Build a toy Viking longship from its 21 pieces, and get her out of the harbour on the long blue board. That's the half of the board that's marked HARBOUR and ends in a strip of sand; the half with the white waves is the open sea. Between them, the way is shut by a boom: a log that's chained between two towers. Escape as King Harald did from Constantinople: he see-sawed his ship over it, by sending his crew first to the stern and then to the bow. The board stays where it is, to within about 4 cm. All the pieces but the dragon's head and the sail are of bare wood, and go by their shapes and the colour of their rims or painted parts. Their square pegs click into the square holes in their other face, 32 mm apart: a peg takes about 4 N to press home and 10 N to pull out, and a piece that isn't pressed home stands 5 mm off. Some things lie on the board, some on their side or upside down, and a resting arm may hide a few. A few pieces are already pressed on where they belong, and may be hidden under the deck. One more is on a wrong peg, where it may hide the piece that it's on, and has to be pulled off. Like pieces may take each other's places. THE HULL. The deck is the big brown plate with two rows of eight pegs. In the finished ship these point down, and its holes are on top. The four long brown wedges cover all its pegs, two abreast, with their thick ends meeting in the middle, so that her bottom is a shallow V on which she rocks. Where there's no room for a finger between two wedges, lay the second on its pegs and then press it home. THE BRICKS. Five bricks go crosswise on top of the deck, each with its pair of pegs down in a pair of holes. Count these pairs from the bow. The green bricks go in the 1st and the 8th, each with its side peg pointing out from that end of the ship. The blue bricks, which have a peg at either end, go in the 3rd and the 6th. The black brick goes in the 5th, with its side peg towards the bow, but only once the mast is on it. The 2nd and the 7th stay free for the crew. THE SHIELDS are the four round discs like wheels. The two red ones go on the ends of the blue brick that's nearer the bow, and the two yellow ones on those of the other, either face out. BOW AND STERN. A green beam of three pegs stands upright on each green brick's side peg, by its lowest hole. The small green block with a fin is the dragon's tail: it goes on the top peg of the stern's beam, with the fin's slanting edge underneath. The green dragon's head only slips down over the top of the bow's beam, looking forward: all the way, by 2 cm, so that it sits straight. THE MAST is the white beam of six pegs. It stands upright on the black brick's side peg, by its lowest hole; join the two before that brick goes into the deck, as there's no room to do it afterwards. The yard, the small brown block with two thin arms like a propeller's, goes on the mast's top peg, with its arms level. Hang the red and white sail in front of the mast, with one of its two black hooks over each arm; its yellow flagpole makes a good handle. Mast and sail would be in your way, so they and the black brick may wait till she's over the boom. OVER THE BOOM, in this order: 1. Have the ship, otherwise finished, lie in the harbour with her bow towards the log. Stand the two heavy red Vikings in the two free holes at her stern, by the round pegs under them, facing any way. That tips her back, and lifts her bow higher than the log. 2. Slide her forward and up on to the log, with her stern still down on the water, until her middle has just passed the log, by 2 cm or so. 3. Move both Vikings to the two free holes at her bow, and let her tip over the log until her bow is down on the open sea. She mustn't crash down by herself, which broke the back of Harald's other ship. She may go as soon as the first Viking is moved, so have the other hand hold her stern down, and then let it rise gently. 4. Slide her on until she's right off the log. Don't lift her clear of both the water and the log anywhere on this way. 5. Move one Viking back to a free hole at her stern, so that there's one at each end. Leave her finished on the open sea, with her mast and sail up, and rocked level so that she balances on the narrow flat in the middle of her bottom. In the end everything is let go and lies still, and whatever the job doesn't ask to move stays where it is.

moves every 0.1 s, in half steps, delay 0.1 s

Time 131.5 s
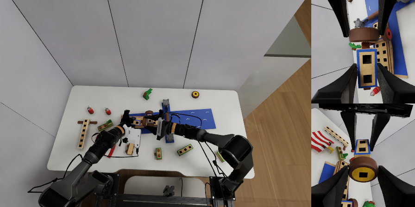C561 R487718340407519533508426567050 L473719340535569564489571430032

R494498498
R493498496
R493498496
R493498496
R493498496
R494498498
R494500495
R494498495
R494498498
R493498496
R497500492
R499500489
R499500489
R498498487
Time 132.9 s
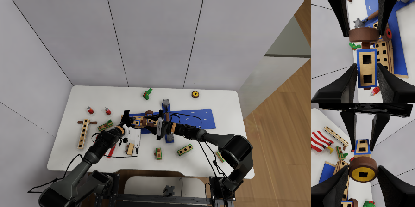C561 R487719340408519533508426567050 L473719340535569564488571430032

R499498486
R499498483
R499498483
R498498482
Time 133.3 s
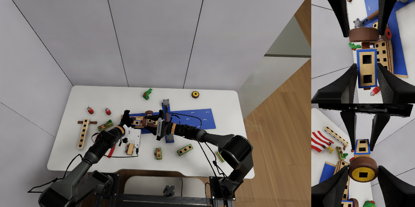C561 R487719340408519533509426567050 L473719339535569563488570430032

R498496485
R497496489
R494496489
R491496492
R491496492
R492496491
R494496492
R492496491
R492496491
R494496492
R494496492
R492496491
R495496490
R498498490
R501496490
R504496490
R506496490
R512496489
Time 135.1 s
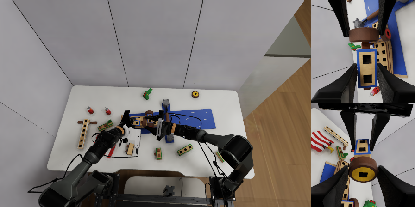C561 R487719340408519534509427567050 L473719339535569563488570430032

R509498490
R508498491
R507498493
R507498493
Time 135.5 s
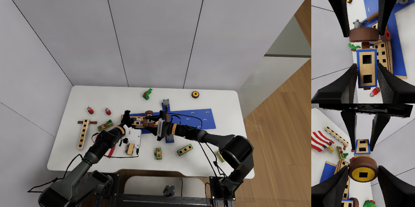C561 R488719339408519533509426567050 L474719339535569563488570430032

R505498491
R507498493
R505498494
R504500496 L496502502
L496502502
L496502502
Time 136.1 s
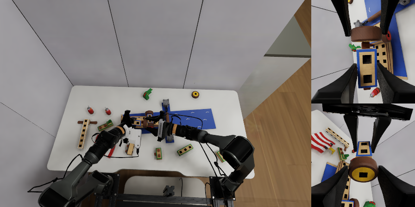C561 R488718338407519532508426567050 L474719339536569563489570430032

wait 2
R500500500
R500498500504500498490
hold
R500500503507502498490
R500500503505502497490
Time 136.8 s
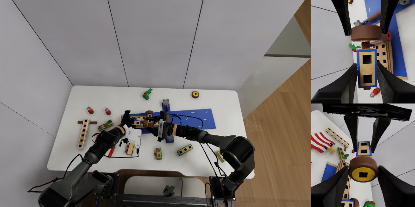C561 R488718338407519532508426566050 L474719339536569563489570430032

R500500503505504497490
R496502502
R493502502
R489502501
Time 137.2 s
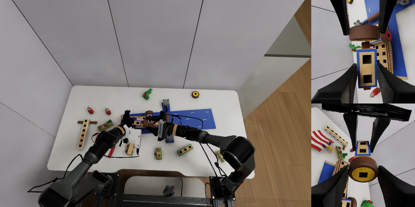C561 R488718338408518534508424564050 L474719339536569563489570430032

R487504502
R489502503
R490500505
R492502506
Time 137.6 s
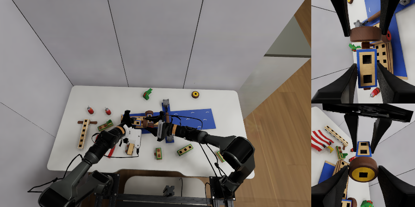C561 R488718338408519534508424564050 L474719339536569563489570430032

R492502503
R492502503
R495502503
R496502502
hold
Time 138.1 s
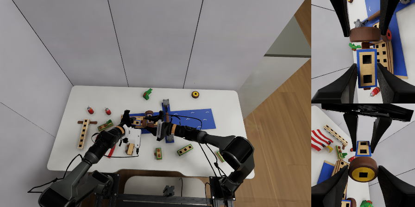C561 R487718339408519534508423564050 L473719339535569564489570430032

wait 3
R497500500
R492500500
R489498498501498501490 L506498500
R488494495 L510496498500502497490
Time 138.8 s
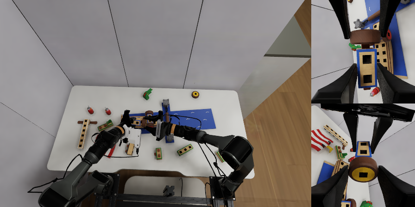C561 R486718339408519534508423564050 L473719339535569563489570430032

R485490492499496504490 L515492498
R482486490498494506490 L520488499501504493490
R482484490498494506490 L523488499502502491490
R482484487496494507490 L524488500502504491490
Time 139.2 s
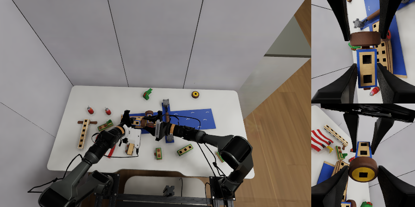C561 R485718339408519534507423564050 L473719339535569563489570429032

R482484487503494505490 L525488499502504491490
R484484485509494505490 L525486499502504491490
R482486487509494505490 L525488499502504491490
R485484487506494505490 L523488499502504491490
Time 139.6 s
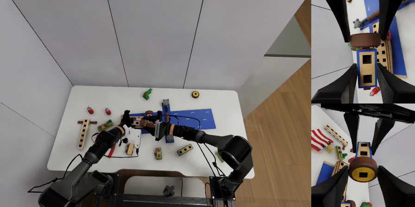C561 R485718339408519534507422562050 L473719339535569563489570429032

R494490495499498504490 L510492501501502496490
R501498501495500503490 L501498501501502501490
R503498503 L500498503
R503498503496500502490 L499500501
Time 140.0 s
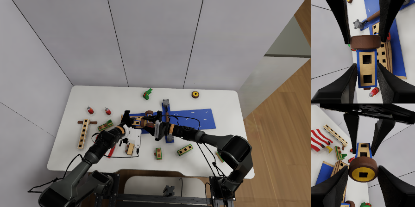C561 R485718339408519534507422562050 L474719339535569563489570429032

R503498503
R503498503
R503498503
R503500503
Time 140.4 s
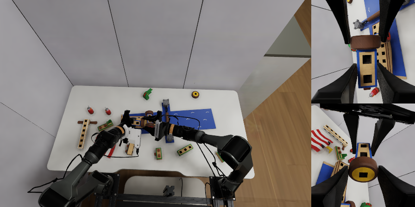C561 R485718339408519534507422563050 L474719339536569563489570429032

hold
hold
hold
R500500500499500501514
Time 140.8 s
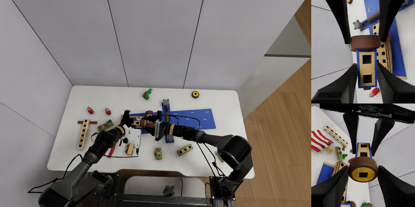C561 R485718339408519533507423564050 L474719339536569563489570429032

R500500500500500500514
R500500500500500500508
hold
hold
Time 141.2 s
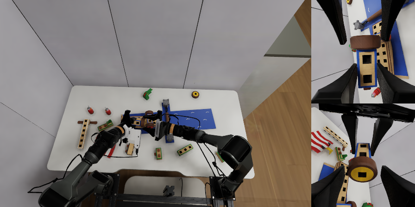C561 R485718339408519534508424565062 L474719339536569563487571430032

hold
R524496492
R549492484
R566504522488514495513
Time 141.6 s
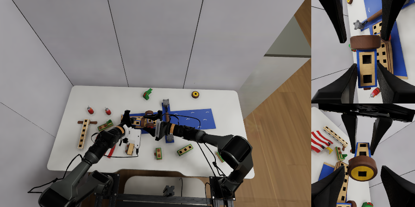C561 R486718339408519534508424564062 L474719339536569563488570430032

R570516563473528492513
R562536611458546490507 L492490500498490493490
R555550640450556487500 L482480500495480488490
R556556654446564492500 L463464496493464475490
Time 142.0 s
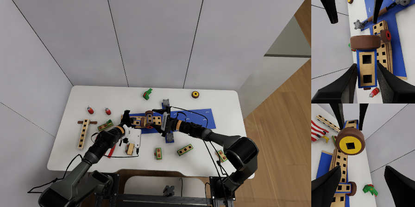C561 R497721350415528545516433572075 L473719339536569563492570429032

R564564656443570495500 L447450493491454465490
R576566646442572499500 L438438488493446456490
R586564638445574502500 L437434484493442451490
R595560625447576506500 L441438479493442448490
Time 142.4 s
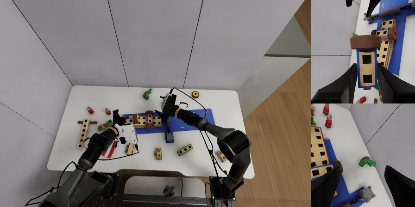C561 R506730376437546562543454578076 L465712338530565569523566428032

R600558613449578509500 L443440476493444448490
R605556599452580511500 L456450477496454456490
R608556586454580513500 L468460479497464465490
R612554573458582514500 L482474487497480479490
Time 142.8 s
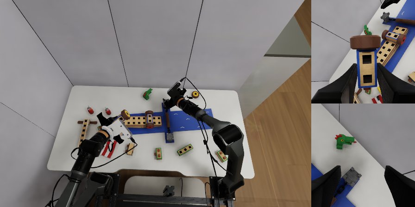C561 R523740396464562570575475561076 L456704335524561576560552439032

R614554561460582515500 L490482494500490492490
R615550549464584516500 L497486497
R616548539465582515500 L499488499
R615546525468584515500 L500488500
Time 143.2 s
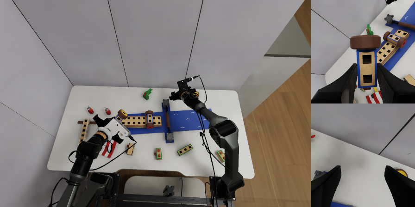C561 R541748407491574567597491523076 L454703334522560577567547443032

R613546515470586516500 L501488499
R608544502473584516500 L501490499
R603544495474582514500 L501494499
R583548497481564510500
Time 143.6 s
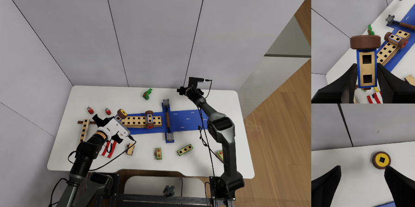C561 R560755410513583554597500477076 L454702334522560577567548444032

R565552499485548508500
R537538498490528505500
R517520493493514502500
R504504493496506499500
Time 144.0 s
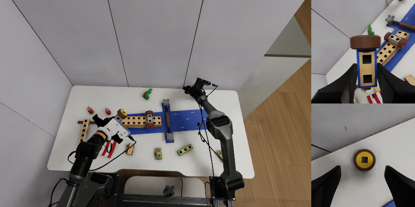C561 R570763411522587544589501453076 L454701333522560577567548444032

R500498494
R498498493
R500500492
R498500493
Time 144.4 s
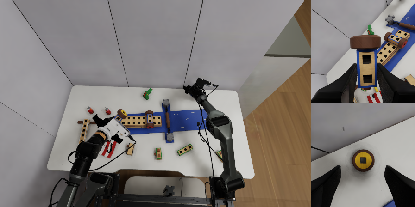C561 R570763411523587543588501452076 L454701333522560577567548444032

R498500496
hold
hold
hold
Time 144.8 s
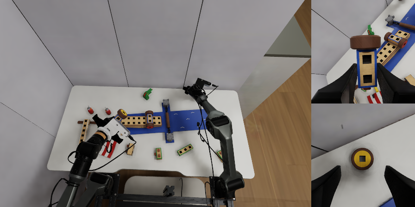C561 R570763410524587542588500452076 L454701333522559577567548444032

R500514508
R504528517
R507540522
R513546522
R516544525
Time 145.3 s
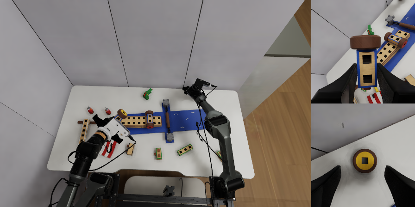C561 R570767412524588542588499452076 L454701333522559577567548444032

R516542525
R512526519
R509512514
R505502510503498503462
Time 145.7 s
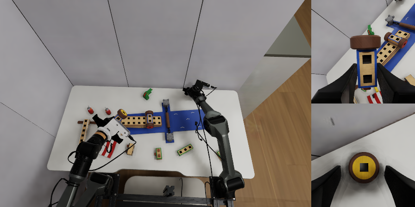C561 R572774414524588541587499451076 L454701333522559577567548444032

R503498508503498503462
R505498507503498503477
R506498505501498501489
R503498503501498501489
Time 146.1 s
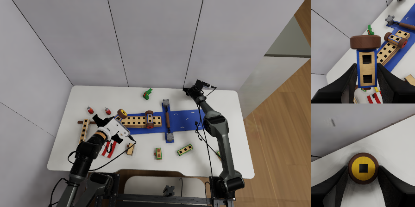C561 R571774415523588542587500451050 L454701333522559577567548444032

R501500501500500500489
R503474500
R500448500
R473424503504482498490
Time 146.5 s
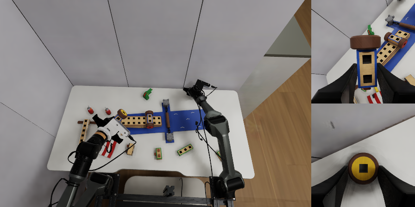C561 R572773415523588542588501452050 L454701333522559577567548444032

R445406507511466497490
R403416507519444493490
R371438500524428492490
R352452489525420490490
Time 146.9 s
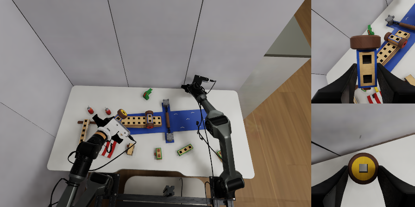C561 R564760416515585551595501470050 L454701333522559577567548444032

R352454480528418487490
R354448469532418488490 L506506502495494488490
R355440459536420489490 L513512504490490475490
R358436443539420489490 L522522506479478454490
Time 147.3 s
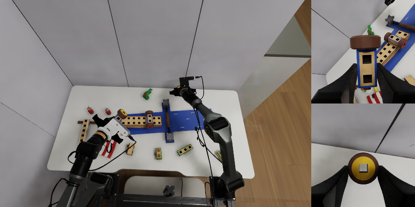C561 R540754413492577563599498515050 L455701333523559577568546444032

R357434432541422491490 L527530508471468437490
R362430414545422492490 L529538512463460427490
R366428404546424493490 L528544514460456424490
R376428390548426497490 L526544515459454426490
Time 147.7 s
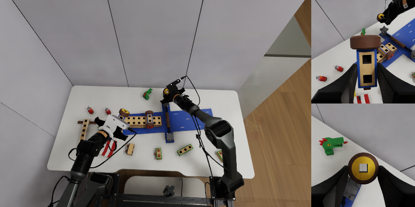C561 R518745401465564569583487554050 L459704334531561573587513452032

R381426381549430499490 L524542516458452427490
R395426372551434503490 L521540516458450427490
R406424365550438504490 L517540517456450429490
R421424357549442509490 L514538518456448429490
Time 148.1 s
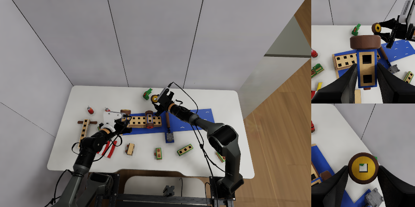C561 R499735382439547564555468577050 L464708336538563568592469477032

R429424351550444510490 L514538518456448429490
R443424345552446514490 L510536519455446430490
R452424340553448515490 L507536519454446432490
R468426340551452518490 L504536520455446433490
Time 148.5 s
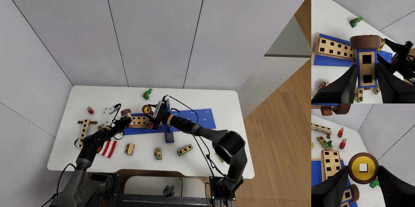C561 R488723358419528551533449580050 L467712339544563564574434513032

R478428344549454520490 L502536518455444433490
R475450390538466518490 L500536518455444436490
R468472434526476513490 L498536517455446439490
R474488469515488508490 L509524502466458454490
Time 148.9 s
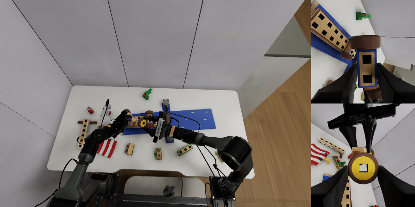C561 R484713336407509535521432571050 L468716342547561564538421548032

R484500485504494504490 L522512487475470467490
R490502494 L518510486483482483490
R493500496 L508510488490492494490
R493498496 L498510493
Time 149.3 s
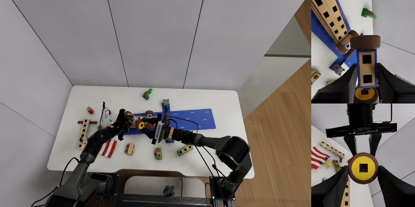C561 R482713334406506533519430568050 L471716342548561564514423563032

R493498496 L498508496
R494498498 L498508496
R496498499 L498508496
L498506496
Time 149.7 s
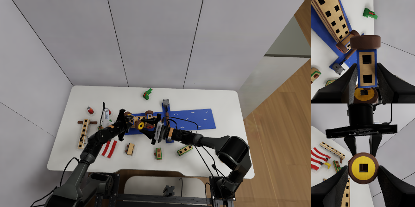C561 R482713333405505532519430569050 L471717342547561563513424564032

L498506496
L499506499
L499504499
hold
